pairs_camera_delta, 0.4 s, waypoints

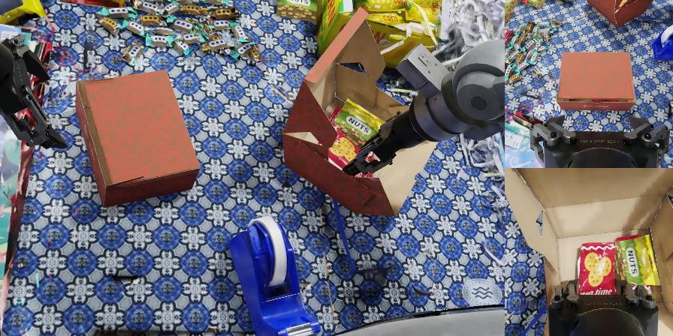R 159 -12 1030, -45 31 84, 59 -60 54, 56. L -243 -70 818, 26 30 92, 33 86 -38, 101. Camera 855, 25 -47 -85

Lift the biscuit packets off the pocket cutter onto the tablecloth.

R: position x=+64 y=-35 z=-100 rotation rx=-0.1 ry=-0.5 rz=-0.4 grip=-4 | L: position x=+0 y=+0 z=+0 rotation rx=+0.0 ry=+0.0 rz=+0.1 grip=+1
